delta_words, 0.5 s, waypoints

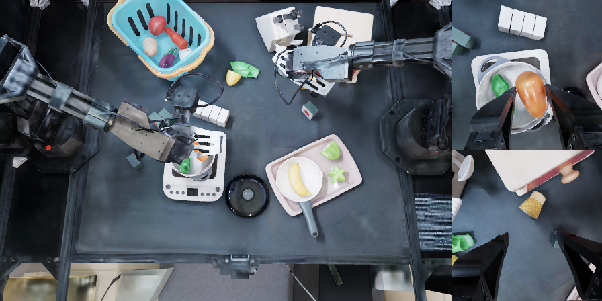R 188 917 443, 19 94 27, 79 1 -61, 61. L -72 877 267, 20 92 34, 98 -17 -12, 35. Camera 1000, -1 96 27, 100 1 0

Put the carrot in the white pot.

R right 3 down 3 away 1 cw 1 tipright 1 open 1 L left 6 down 46 near 3 tipleft 1 close 35
